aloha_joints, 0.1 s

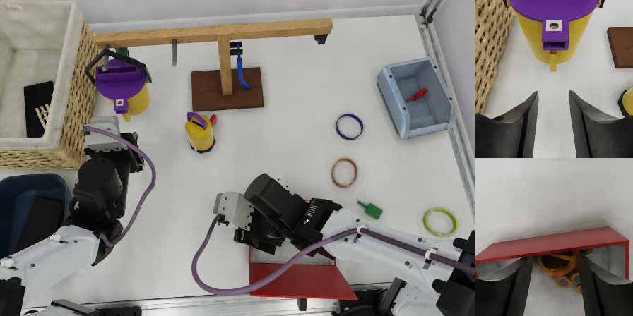R joints 50 90 41 -13 -13 -22, 177 -54 26, 14 49 -86, 97 -25 1, 47. L joints -21 86 23 50 -21 -6, 376 224 114, 97 1 -24, 1 -100 1, 32. Camera 68 -4 811, 33 -1 -94, -7 -100 -1
[-0.367, 1.509, 0.402, 0.869, -0.360, -0.107, 0.40, 0.872, 1.566, 0.708, -0.229, -0.226, -0.379, 0.59]

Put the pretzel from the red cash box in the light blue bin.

[-0.367, 1.509, 0.402, 0.869, -0.360, -0.107, 0.40, 0.871, 1.512, 0.761, -0.342, -0.218, -0.373, 0.51]
